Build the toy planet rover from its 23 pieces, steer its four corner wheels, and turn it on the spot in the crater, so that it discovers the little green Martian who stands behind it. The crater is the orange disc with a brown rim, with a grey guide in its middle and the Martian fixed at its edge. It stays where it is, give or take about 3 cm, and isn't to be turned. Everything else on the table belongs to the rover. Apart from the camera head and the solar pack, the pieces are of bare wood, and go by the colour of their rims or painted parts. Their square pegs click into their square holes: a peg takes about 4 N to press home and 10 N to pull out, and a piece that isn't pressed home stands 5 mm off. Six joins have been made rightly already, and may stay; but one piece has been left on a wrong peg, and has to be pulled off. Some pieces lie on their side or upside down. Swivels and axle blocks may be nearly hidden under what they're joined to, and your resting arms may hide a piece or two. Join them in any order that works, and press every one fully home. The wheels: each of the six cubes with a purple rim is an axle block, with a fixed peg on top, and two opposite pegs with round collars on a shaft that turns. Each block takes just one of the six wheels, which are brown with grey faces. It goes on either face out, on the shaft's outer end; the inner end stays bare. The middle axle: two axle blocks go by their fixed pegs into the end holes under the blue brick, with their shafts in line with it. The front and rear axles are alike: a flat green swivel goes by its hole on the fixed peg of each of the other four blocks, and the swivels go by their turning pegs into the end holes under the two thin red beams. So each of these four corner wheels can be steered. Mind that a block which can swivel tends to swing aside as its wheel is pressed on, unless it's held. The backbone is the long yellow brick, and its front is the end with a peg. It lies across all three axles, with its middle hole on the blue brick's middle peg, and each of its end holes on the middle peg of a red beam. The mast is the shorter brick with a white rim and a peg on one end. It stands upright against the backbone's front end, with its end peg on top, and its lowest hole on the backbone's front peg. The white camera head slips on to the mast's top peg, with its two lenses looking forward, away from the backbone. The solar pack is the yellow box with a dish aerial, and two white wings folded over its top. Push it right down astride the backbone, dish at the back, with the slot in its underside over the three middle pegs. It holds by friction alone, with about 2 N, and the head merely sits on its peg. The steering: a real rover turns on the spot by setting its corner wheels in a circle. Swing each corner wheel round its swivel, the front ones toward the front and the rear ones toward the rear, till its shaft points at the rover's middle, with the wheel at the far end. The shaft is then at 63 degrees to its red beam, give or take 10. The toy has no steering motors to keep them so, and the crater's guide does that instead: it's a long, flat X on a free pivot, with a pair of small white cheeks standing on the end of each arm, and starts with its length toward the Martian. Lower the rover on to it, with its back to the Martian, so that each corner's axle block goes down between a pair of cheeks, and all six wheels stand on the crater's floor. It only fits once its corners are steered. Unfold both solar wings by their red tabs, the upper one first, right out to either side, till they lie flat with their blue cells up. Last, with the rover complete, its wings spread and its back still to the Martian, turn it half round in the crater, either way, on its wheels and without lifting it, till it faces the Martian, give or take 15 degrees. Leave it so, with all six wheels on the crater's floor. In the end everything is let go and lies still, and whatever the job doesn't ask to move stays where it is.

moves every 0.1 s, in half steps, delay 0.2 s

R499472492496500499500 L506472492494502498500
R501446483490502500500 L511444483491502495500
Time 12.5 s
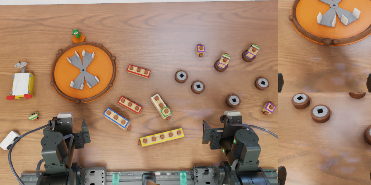C571 R559697289490562578599502511091 L433696289490558581600505508091

R501388480487502500500 L519386479485502493500
R502344484487504500500 L522342482486504492500
R501328493484506500500 L520326491483502492500
R499328502483506499500 L517328498483500492500
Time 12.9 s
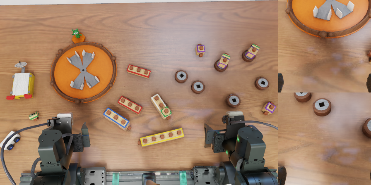C571 R559686284491572569599503511091 L436685284495570572600503504091

R499336514482508496500 L520336511482500494500
R500342526485510496500 L518342519481500495500
R499356537487510494500 L519354531481498498500
R496368543485510493500 L520366536483498499500
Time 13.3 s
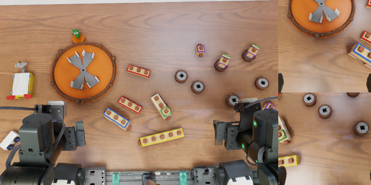C571 R558659283492582557599502510091 L440659282500581559600499501091

R495396542489508494500 L519394538487498500500
R496418540494508495500 L514418534492496501500
R499450524500506497500 L507450521
R500468516506504499500 L500468513
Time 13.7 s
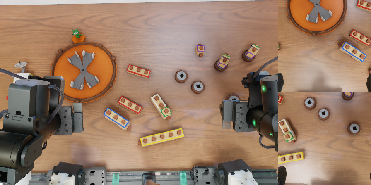C571 R557642288497589546600500507091 L444642287501588547600499500091

R502482504506504499500 L496482505504498501500
R503482502507504501500 L498480503507498501500
R503482502508504499500 L498482503507498501500
R502480504508502499500 L498482503507498501500
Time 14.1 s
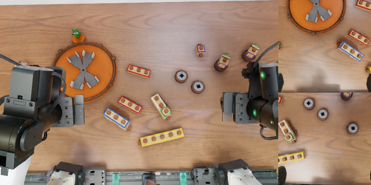C571 R557641290498590544600499507091 L444641289500589545600499501091

R500484503506502499500 L499486502
R502490501 L499492502
hold
hold
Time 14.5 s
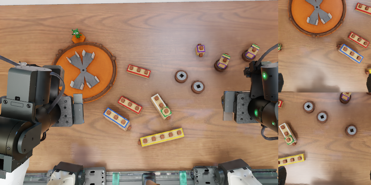C571 R557639291498588547600499505091 L444639289500588547600499502091

hold
R509478505508500503500 L490476503507500498500
R518456509515500507500 L481456508515500497500
R534422512528498507500 L466424511528504497500
R541402512536494503500 L459404511535508497500
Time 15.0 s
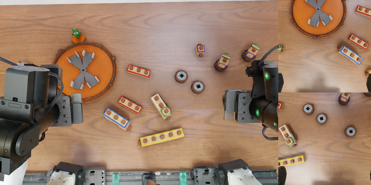C571 R559635291499586551600499502091 L442635290498586551600499505091

R532406508537488499500 L467406507536514503500
R522420505532484495500 L482422504529520508500
R505454504519482495500 L500458503518522506500
R492478507510482497500 L511484506508518503500
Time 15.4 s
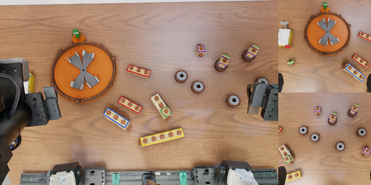C571 R568620292502574567600499497091 L433619289494573568600499510091

R489494507503486500500 L512500507500516500500
R492496507502490501500 L509502507500510500500
R495498506502494501500 L508502506500510500500
R497502508 L508504506498508499500
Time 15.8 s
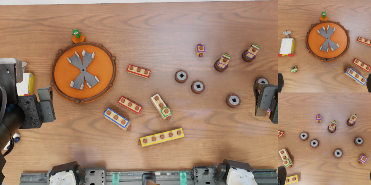C571 R567617291500571570600498503091 L433616289496571571600501505091

R497502508 L505504507498506499500
R498502506 L503504505
R499502504 L500504503
hold
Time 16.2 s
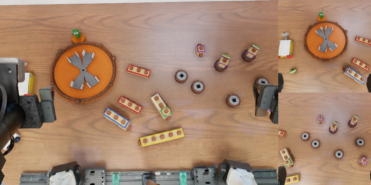C571 R567617292498571570600498505091 L434617290498571571600501502091

hold
hold
hold
hold
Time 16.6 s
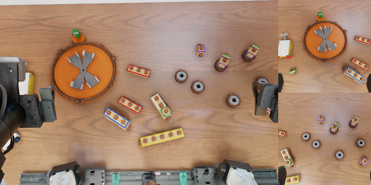C571 R567617292498571570600498505091 L434617290499571570600501501091

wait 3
R489522520499494502500 L510514526493500489495
R479542539497490500500 L519526551486502479495
R452580557494482501494 L540552591470500464494
R433606565494478501494 L562574615459500452500
R421628555493478499495 L584590620451496449494
R415636540491480498500 L598594608449490449500
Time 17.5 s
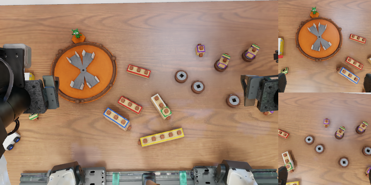C571 R560628304489571570598499517086 L438624302510579560599488499083

R412638517494482498500 L611598585448486456494
R413640503494484498500 L617600572447484461500
R418642484496486499500 L621606557444482468494
R423642472497486498500 L624614547441480474500
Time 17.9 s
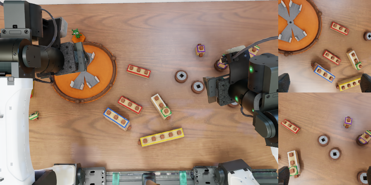C571 R543653310477572565594499534084 L455642320528590534594468507075

R431644455497486498494 L627618529441478481495
R438644446498486496494 L627618517442478487500
R451642433500486497495 L625620500442478492495
R463638425500486497500 L623624490441476497500
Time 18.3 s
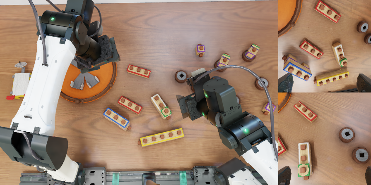C571 R529678304468573561588499547078 L474663327535593506590465524068

R482612432500490497500 L618624474443476504495
R493588444500494497500 L615626464443476508500
R500544472 L607624449445478515495
R503516490 L602624443447478519500
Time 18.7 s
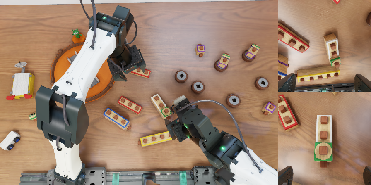C571 R523699292462573557582499557076 L493685323534592480589476540062

R502498501504506501500 L584600449458480518500
L569576458469480516500
L545536479483484509500
L528512494493488505500
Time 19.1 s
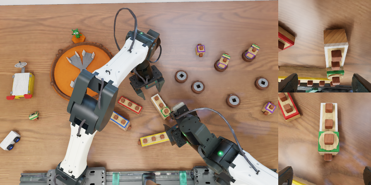C571 R524702291463573557583499556076 L506705313525587458587498549059

L516500505499492502500
L515498507
L513498506
L513498506
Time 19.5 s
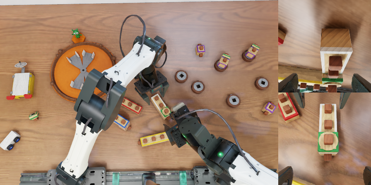C571 R524702291463573558583498555076 L508707311525586456586501552059

L512500502
L506504499
L503504500
hold
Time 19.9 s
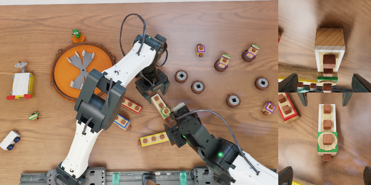C571 R524702291464573558584498555076 L509706313526586457584501554059

hold
hold
hold
hold
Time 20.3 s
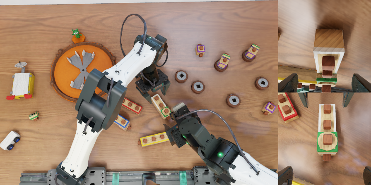C571 R524702291464573558584498555076 L509707313526586457584501554059

hold
R494508508 L505510494
R488516518 L512520489501502498500
R485530526 L514534476
R485544529497500495500 L511546460496502502500
R489546527 L505548458492502504500
R493544525497498495500 L501542463492500504500
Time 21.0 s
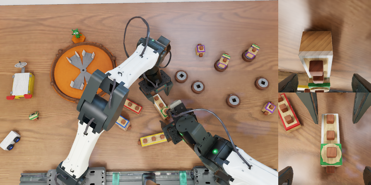C571 R519704295462570560584498555076 L513711312528587460585497552059

R498536519497498495500 L498536470493498505500
R500532513497498495500 L492534471493498505500
R502522507495498496500 L490526474492498507500
R505514504 L488518480493498505500
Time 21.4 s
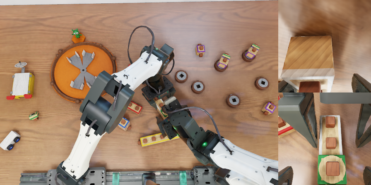C571 R517709299462570561584498555076 L515716309528587459586496551059

R504508501 L488514483493498505500
R503506502 L487512484493498505500
R503506502 L487510484493498505500
R503506502 L487512484493500505500
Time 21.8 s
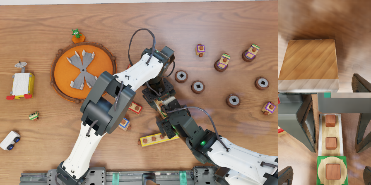C571 R517710299463571560584498555076 L515716308528587459586497552059

R502504501 L492508488
L495506493
L495504496
L497502498
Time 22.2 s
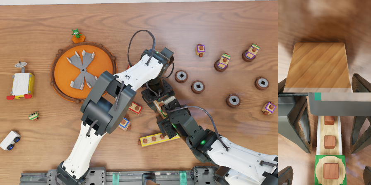C571 R518711299463572559584497555076 L514718307527587458585499552059

hold
hold
hold
R499498502
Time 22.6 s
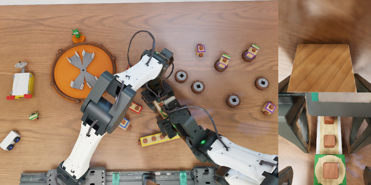C571 R518711299463572559583497555076 L514718307526586457585500552059

R498498503502500501460 L500500500500500500460
R499498502502500501460 L500500500500500500460
R499496502502500501460 L500500500500500500464
R499496502502500501463 L500498500501500498470
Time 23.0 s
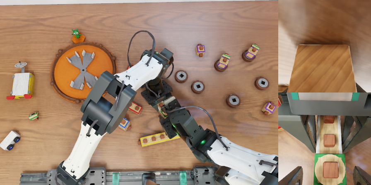C571 R518711299464572559583497555037 L514718307526586457585500552031

R496496502502500501470 L502498501501500498470
R496496502502500501470 L500498500501500498470
R496496502502500501470
R497496500
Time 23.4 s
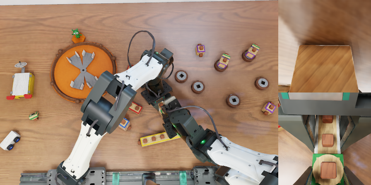C571 R519711299464572559584497555031 L514718306526586457585500552031

R497496500
R497496500
R497496500
R497496500
R499496502
R499496502
R499496502
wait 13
L494506498500500503490
L488514498501500506490
L482524496500502510490
L477534494499502514490
R496494505 L469544494499504517490
R495488506503500502490 L465552493498504522490
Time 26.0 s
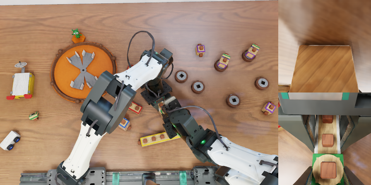C571 R519711299464572559584497555031 L514718306527586457585500552031

R493480509505500504490 L459562491499506524490
R490474513506500505490 L453572488498506529490
R486468514508500506490 L447580489498506532490
R484460518511502509490 L443586488500508536490
R481454524513502510490 L442586490500508536490
R480448528514502511490 L442586490501508534490
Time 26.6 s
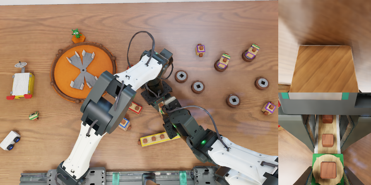C571 R519711299464573558583497555031 L514718306527586456585500552031

R478442531516504512490 L442586492501508534490
R474434533517502514490 L442586492503508535490
R471430536519504515490 L441586494503508535490
R471426540520504516490 L440588496501508537490
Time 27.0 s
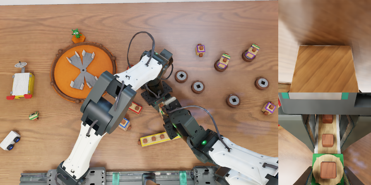C571 R519711298464573558583497555031 L514718305528585455585500553031

R469426542520504516490 L440588496503508538490
R469426542520504516490 L438588497504508537490
R469428542522504517490 L438588497504508537490
R468428541522504517490 L438588497503508538490
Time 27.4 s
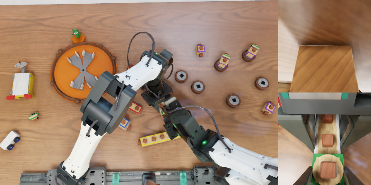C571 R519711298464573558583497555031 L515718305528585455585500553031

R469428539520504516490 L438588497503508538490
R471428540520504516490 L438588497504510537490
R471428540520504516490 L438588497504508537490
R471432540520504516490 L437588499503510538490
R472434539520504516490 L437588499505510539490
R473436537519504515490 L437588499505510539490
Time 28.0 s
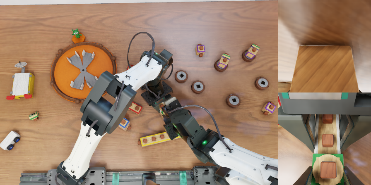C571 R519710298464574558583497555031 L515718305529584455585499553031

R475440534519504515490 L440592496506510541490
R477444533517504514490 L441594494505510539490
R476446530516504512490 L442596492505510539490
R476448530514504514490 L441596491503510541490
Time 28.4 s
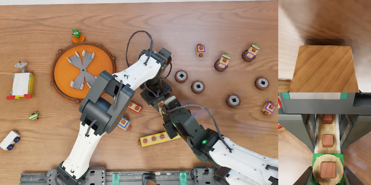C571 R519709299464573558583497556031 L514717306530584455585498553031

R478448531516504515490 L441598491503510541490
R479448529514504514490 L442598490503510541490
R480454525513504513490 L445592492505510539490
R481460524513504513490 L449588493504510537490
R484468520510504510490 L457578494505508532490
R489480517508504509490 L462566496505508529490
R493490512505504507490 L471556498504506524490
R496500505502502504490 L481544498505506519490
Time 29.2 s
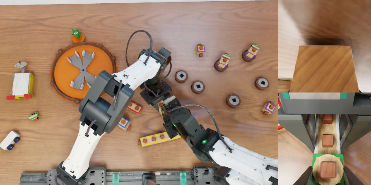C571 R519709299464572559583496556030 L514716306530584455584498553031

R501514498497502500490 L489538494503506515490
R505524494493502499490 L497530495503504512490
R507530491491502498490 L501526496503504510490
R508536486490502497490 L505522494501504508490
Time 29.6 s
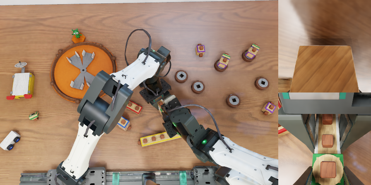C571 R518708300463571560583496556030 L513715307531585457584497554031

R508538483490502497490 L506524492499504507490
R508538483490502497490 L505526491499504507490
R511540483487502497490 L503528490498504509490
R509542482487502497490 L504530488498504509490
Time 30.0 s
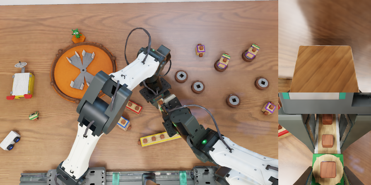C571 R518707301463570562583495555030 L513714308531586458585496553031

R509542482487502497490 L504530488498504509490
R511542480485502496490 L504530488498504509490
R511542480485502496490 L506530487497504508490
R511542480485502496490 L504530485497504508490
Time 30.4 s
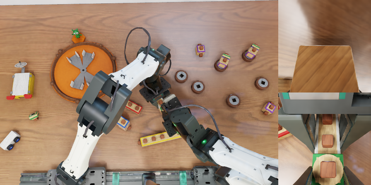C571 R518707301463569562583495555030 L513714308531586458585496553031

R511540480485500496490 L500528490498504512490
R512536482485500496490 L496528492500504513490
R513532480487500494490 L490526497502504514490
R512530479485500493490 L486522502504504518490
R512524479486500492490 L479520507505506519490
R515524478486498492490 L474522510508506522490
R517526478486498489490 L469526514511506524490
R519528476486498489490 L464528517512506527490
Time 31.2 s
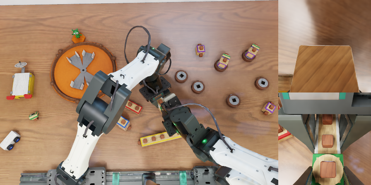C571 R518705301464570562583495555030 L513712309530586458585496553031

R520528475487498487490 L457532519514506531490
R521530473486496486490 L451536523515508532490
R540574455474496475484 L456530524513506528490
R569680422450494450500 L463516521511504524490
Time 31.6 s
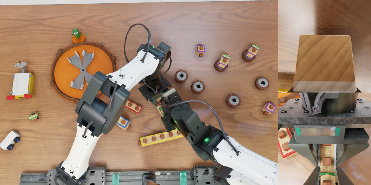C571 R511684309455552573585499553000 L511713310524589460586500552030

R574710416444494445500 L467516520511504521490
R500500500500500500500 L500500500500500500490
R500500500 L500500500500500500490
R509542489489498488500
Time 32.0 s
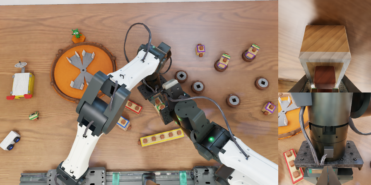C571 R510677310453546576585500552000 L510713311522590462586500551031

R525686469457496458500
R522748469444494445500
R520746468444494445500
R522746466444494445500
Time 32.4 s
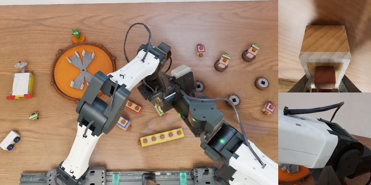C571 R508651314449520583586506551000 L510713311522590462586500551031

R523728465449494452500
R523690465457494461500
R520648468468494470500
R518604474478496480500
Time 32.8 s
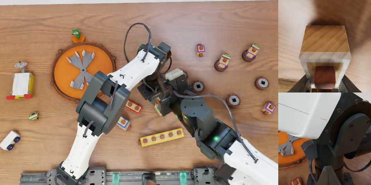C571 R509669312452539579586501551000 L510713311522590462586500551031

R515570481486498486500
R510542487492500491500
R508524493497500495500
R505514497
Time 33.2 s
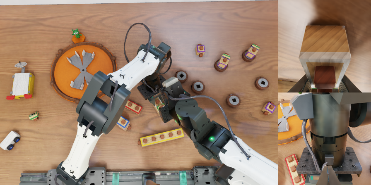C571 R510679309454549574585499553000 L510713311522590462586500551031

R504506498
hold
hold
hold
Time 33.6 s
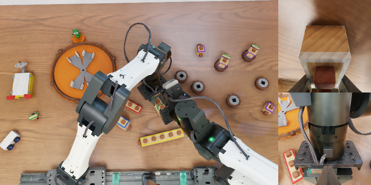C571 R511681309455551574585498553000 L510713311522590462586500551031

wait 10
L500500500500500500531
L500500500500500500531
L500500500500500500524
L503498502
L503498502
L503498502
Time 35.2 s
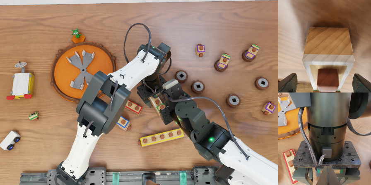C571 R511681309455550574585499553000 L509714311521590462586501551060

R520492516494506495500 L499484507
R540484529489512488500 L497470513
R575456547484522485500 L497458523
R592420560484526488500 L500452536508500493500
R615408548482528488500 L498466532508500493500
R623408531480528489500 L500478526507502495500
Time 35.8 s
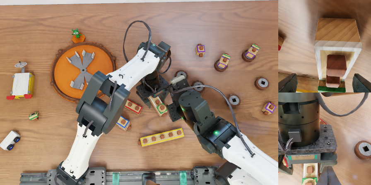C571 R525682312472566569590494542000 L508709310520589460586504551060

R626428503475528493500 L502484520507502495500
R626444485472528496500 L505486519507502495500
R621464463470528502500 L508468509515502504515
R614474450471530505500 L513448500526504513515
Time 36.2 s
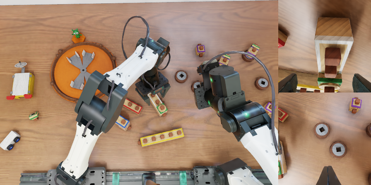C571 R549673312493581557597493523000 L508708311520589460586504551060

R584476449477524507500 L519434482541504525507
R559474458483518509500 L529418470559504532500
R528474481494508508500 L525432469564498528500
R510476500503502505500 L511462480561490523500
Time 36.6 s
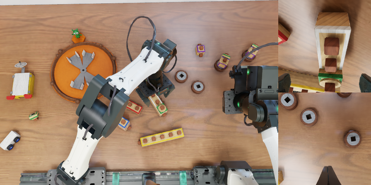C571 R566672301501592540600497505000 L510703308508596472588506547075

R498478509505498504500 L492486494539486518500
R499480507506498502500 L481492508523486513500
R499480507 L486488514516490505500
R501480508 L494484511513494500500
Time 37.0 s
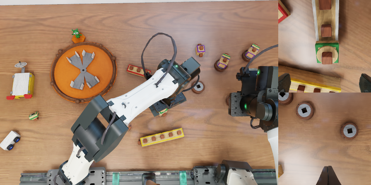C571 R567672300499592539600499505000 L513700303498600493588505548075

R501484506 L498482506508494499500
R500490503 L499480504508496496500
L500482503505498497500
L502486501
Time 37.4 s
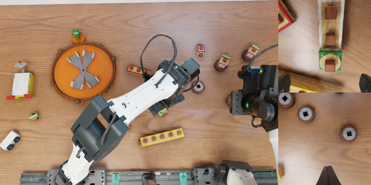C571 R568669301499591541600499505000 L512700305497600496586505550075

L500494500
hold
hold
L504510498501500498500
